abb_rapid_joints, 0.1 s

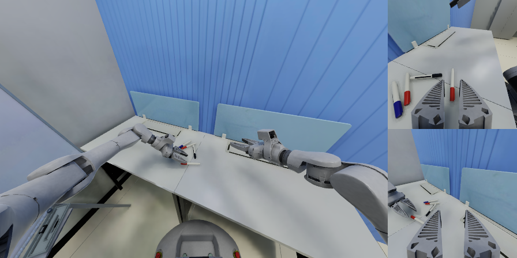R joints -78 -37 25 -145 48 -54 5, 520 -231 230, 82 34 -46, 38 -92 0, 74. L joints 8 41 51 -65 -18 0 -72, 542 77 65, -1 -75 -66, -100 2 0, 48. Base. Camera 54 23 664, 81 -1 -59, -1 -100 0
T_ROB_R: MoveAbsJ [-78.0,-37.2,25.0,-144.6,47.5,-54.4,4.6], vmax, fine, tool0;
T_ROB_R: g_MoveTo 74.5;
T_ROB_L: MoveAbsJ [7.6,41.4,51.3,-65.0,-17.8,0.5,-72.0], vmax, fine, tool0;
T_ROB_L: g_MoveTo 47.6;
Set_base [0.0,0.0,0.0];

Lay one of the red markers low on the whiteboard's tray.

T_ROB_R: g_MoveTo 76.2;
T_ROB_L: MoveAbsJ [7.5,39.3,52.1,-64.0,-17.4,0.4,-70.9], vmax, fine, tool0;
T_ROB_L: g_MoveTo 38.9;
Set_base [0.0,0.1,0.0];
